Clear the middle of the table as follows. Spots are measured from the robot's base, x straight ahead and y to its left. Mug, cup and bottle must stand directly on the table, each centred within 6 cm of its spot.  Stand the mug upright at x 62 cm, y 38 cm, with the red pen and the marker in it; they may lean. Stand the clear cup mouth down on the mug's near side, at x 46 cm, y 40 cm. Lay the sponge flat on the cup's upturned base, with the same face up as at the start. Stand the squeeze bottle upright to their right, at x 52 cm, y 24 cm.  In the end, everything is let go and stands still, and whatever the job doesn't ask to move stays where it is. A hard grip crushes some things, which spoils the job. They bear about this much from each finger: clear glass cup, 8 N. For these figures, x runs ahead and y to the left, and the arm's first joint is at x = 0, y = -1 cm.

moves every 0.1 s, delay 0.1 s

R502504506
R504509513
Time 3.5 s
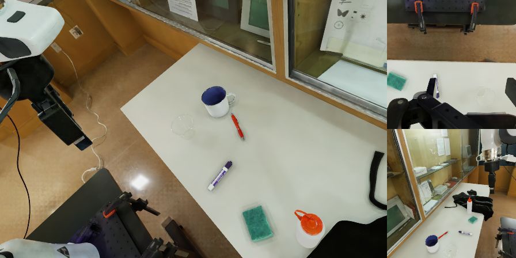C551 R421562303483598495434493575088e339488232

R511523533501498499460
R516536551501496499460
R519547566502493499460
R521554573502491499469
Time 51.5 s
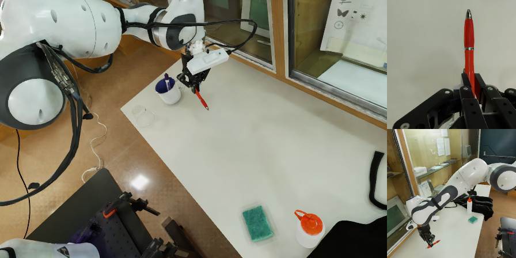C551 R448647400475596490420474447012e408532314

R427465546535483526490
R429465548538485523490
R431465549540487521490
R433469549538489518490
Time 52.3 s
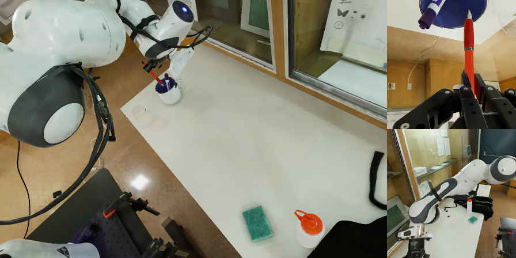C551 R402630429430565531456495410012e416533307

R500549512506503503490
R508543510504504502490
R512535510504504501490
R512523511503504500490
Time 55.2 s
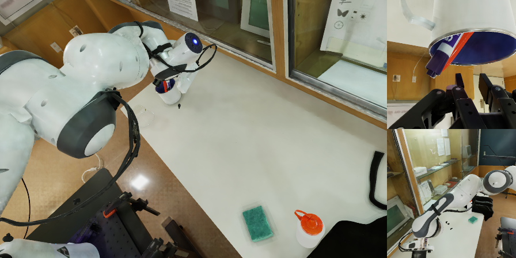C551 R402648433430560538453501412027e419546310

R531454458492505502540
R535459438484509505540
R534476420471519508540
R532490410461527510540
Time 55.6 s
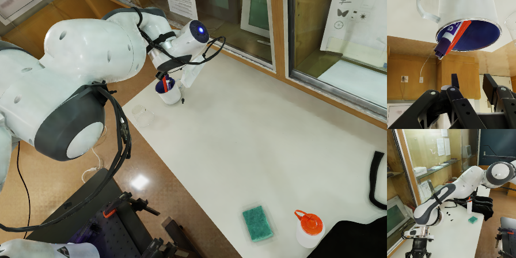C551 R413638426432562540447496415041e420537304

R527499409455534510540
R523501411452539510533
R521500414452542510525
R521500416453545509516
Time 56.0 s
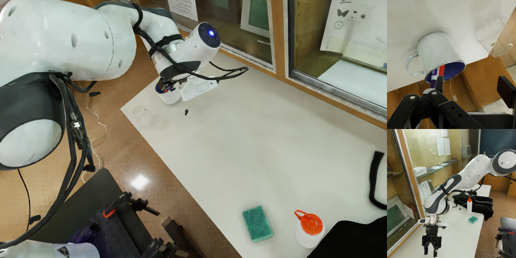C551 R426639403438570535425460447076e420523295

R522501418455547507508
R522502420456549506500
R521503422459551505500
R520503423460552504500
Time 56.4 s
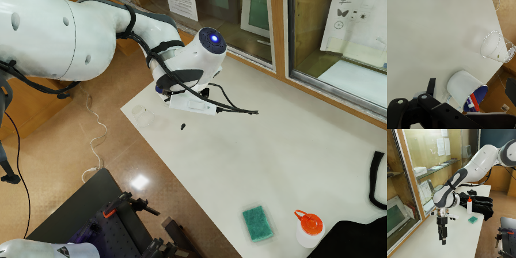C551 R438640381447580529418443508088e414512290

R520503424462553503500
R520504424464554503500
R520505424466556502500
R520506423467556501500
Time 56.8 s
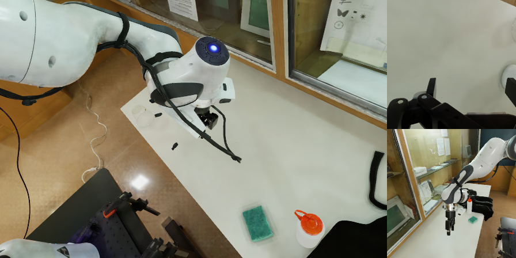C551 R447642363458587525436452560088e408505287

R519506423469557500500
R519507424470557500500
R519507425472558499500
R519507425474559498500
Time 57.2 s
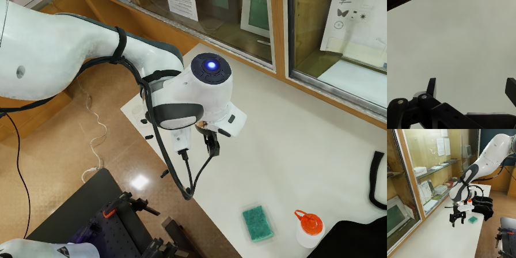C551 R460644339472594518492479597088e404500284

R519507426477559497500
R519508427479560497500
R519508428482560496500
R519509429483561495500
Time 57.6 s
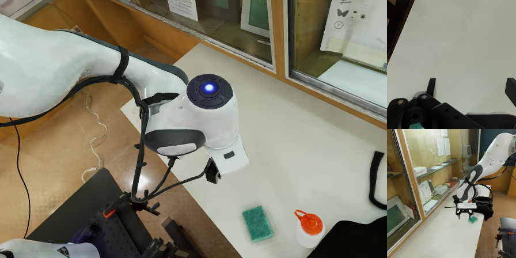C551 R471646317485598511551498586088e402498283

R520510427486558494500
R522511425488555494500
R519525433491541496500
R516539443494530497500
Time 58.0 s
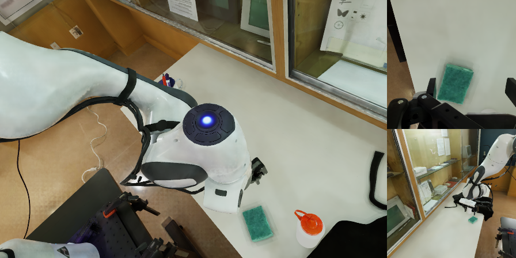C551 R480646298497600505588500548088e401498282

R507544466496518500500
R500545483497510501500
R497533498498505502500
R497523505499502502500
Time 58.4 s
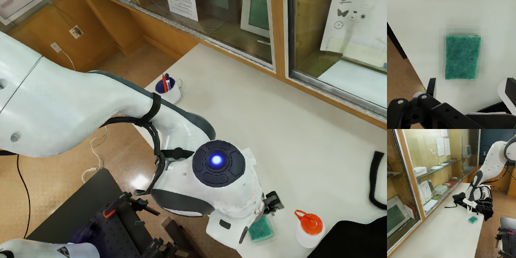C551 R485655282502600500597498526088e408503284

R496514505
R496510504
R495508503501502502500
R494509503501502502500
